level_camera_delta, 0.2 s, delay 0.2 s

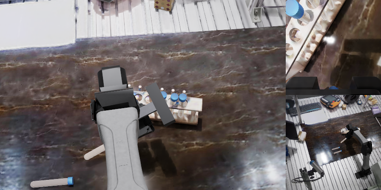R -59 745 310, 17 95 25, 42 16 -89, 15. Camera 805, 0 86 50, 100 0 0

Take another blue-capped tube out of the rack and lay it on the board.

R485522495482524520485
